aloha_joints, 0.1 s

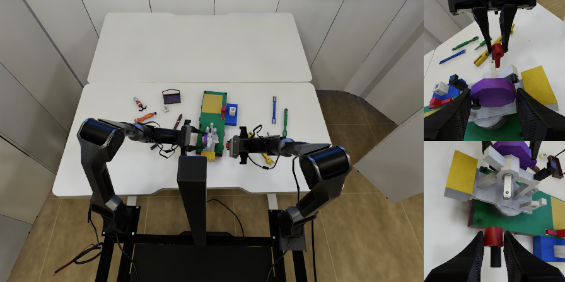R joints 20 94 -34 -83 -25 12, 283 -95 99, 36 61 -71, 88 3 47, 20. L joints -21 107 -43 76 -52 3, 291 20 118, 17 -89 -43, -86 8 -50, 48. Camera -198 -17 968, 50 0 -87, 3 -100 2
[-0.372, 1.876, -0.751, 1.318, -0.909, 0.052, 0.48, 0.351, 1.646, -0.597, -1.457, -0.444, 0.202, 0.20]

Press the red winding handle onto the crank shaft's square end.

[-0.372, 1.876, -0.751, 1.318, -0.909, 0.052, 0.37, 0.379, 1.658, -0.630, -1.369, -0.501, 0.241, 0.08]
